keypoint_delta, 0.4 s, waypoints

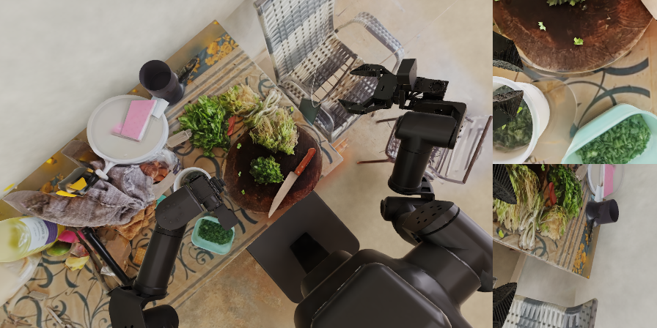R 295 751 297, -75 56 34, 43 2 90, 95. L -116 898 -34, -1 100 1, -81 0 -59, 26. Camera 1027, 0 100 6, 100 0 0

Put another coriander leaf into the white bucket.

L594524482494501505510500495
